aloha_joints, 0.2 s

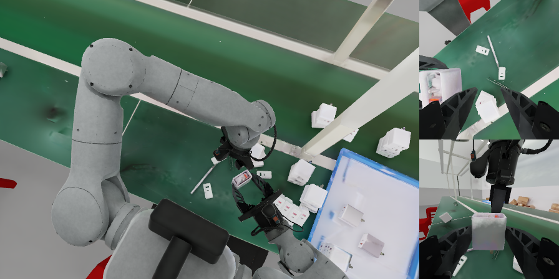R joints -73 -4 10 -132 35 -36 -7, 242 -58 157, 49 87 -6, 87 -50 -1, 55. L joints 153 72 -150 -107 -6 -43 -60, 296 4 156, -13 4 -99, 52 85 -4, 45. Camera 79 -28 1014, 26 14 -95, 46 -89 0
[2.666, 1.264, -2.621, -1.859, -0.107, -0.751, -1.055, 0.57, -1.282, -0.075, 0.176, -2.308, 0.619, -0.633, -0.118, 0.70]

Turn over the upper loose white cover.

[2.812, 1.192, -2.567, -1.916, 0.172, -0.667, -0.966, 0.58, -1.257, 0.006, 0.209, -2.302, 0.712, -0.670, -0.030, 0.19]
